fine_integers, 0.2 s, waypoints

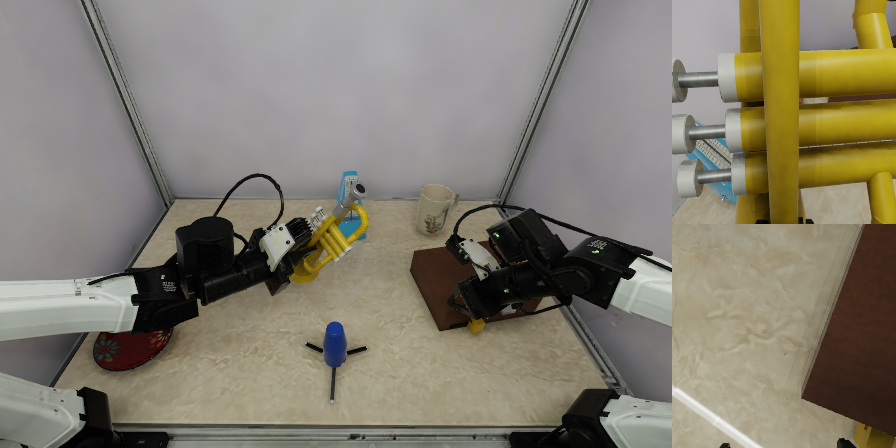R 219 -237 152, 43 36 -83, 54 -84 -8, 45. L 253 58 253, 62 -77 -18, -74 -50 -45, 10. Camera -170 7 659, 77 0 -64, 0 -100 0
21901,-23704,15167,-26925,-7657,-7756,4545,25292,5815,25258,17244,-14051,18207,971

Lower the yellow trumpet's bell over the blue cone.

21476,-27006,12710,-27944,-5507,-8572,4600,22224,5214,26169,16425,-12354,17561,0
